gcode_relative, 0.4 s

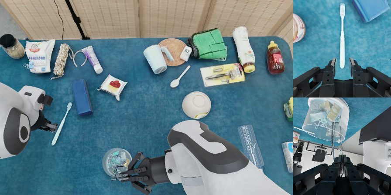R 242 68 129, -23 88 -42, -92 -34 -20, 3. L 379 373 88, -1 0 -100, -17 -99 1, 26. Camera 242 -13 828, 36 5 -93, 10 -100 -2

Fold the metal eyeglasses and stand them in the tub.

T1 G91 G1 X-4.5 Y0.3 Z5.7 A2.4 B-3.1 C0.0 S18.0
T2 G91 G1 X0.8 Y0.1 Z-2.2 A0.0 B0.0 C0.0 S26.1
